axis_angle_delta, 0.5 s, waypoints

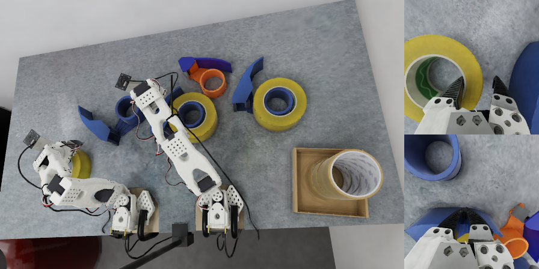R 268 31 52, 20 10 -97, 87 -48 13, 0. L 140 299 39, 22 24 -95, 81 -59 3, 46. Camera -19 -200 700, 26 18 -95, -4 -98 -19

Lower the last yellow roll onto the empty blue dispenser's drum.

right position: 0.0 -3.4 0.0; rotation: 0.06 -0.04 -1.00 4.9
left position: 0.0 0.0 0.0; rotation: -0.80 0.58 -0.17 0.1; gripper: 4.7
